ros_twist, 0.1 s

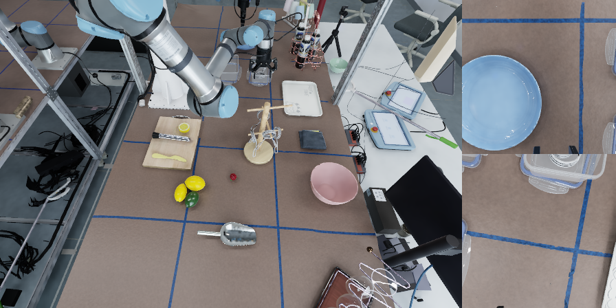R 520 -40 179, 4 -10 -99, 99 10 3, 83. L 400 472 203, 0 0 -100, -1 -100 0, 31. Camera 396 -1134 1002, -2 57 -82, 100 5 1

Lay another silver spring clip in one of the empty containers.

right_twist: {linear: {x: -0.017, y: -0.263, z: 0.087}, angular: {x: -0.67, y: -0.04, z: 0.07}}
right_gripper: {position: 0.088}
left_twist: {linear: {x: 0.000, y: 0.000, z: 0.000}, angular: {x: 0.00, y: 0.00, z: 0.00}}
left_gripper: {position: 0.031}
